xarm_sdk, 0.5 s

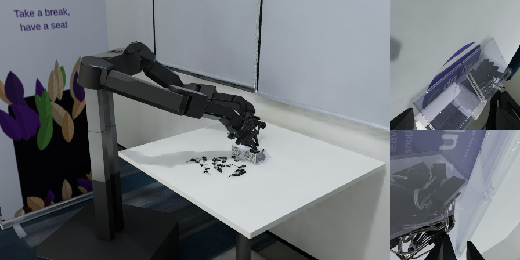R 645 106 68, 55 37 -74, 22 80 56, 17. L 598 263 58, 40 -72 -56, 62 -24 75, 60. Camera 987 -1670 802, -32 88 -34, 94 34 0
right.set_servo_cartesian([645.2, 105.6, 68.3, 143.0, 21.2, 149.3])
right.set_gripper_position(142)
left.set_servo_cartesian([598.3, 263.4, 57.9, 126.8, 20.4, 43.7])
left.set_gripper_position(512)

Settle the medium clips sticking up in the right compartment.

right.set_servo_cartesian([626.5, 97.4, 91.1, 142.9, 19.5, 148.3])
right.set_gripper_position(140)
left.set_servo_cartesian([598.3, 263.6, 57.9, 126.9, 20.4, 43.8])
left.set_gripper_position(514)
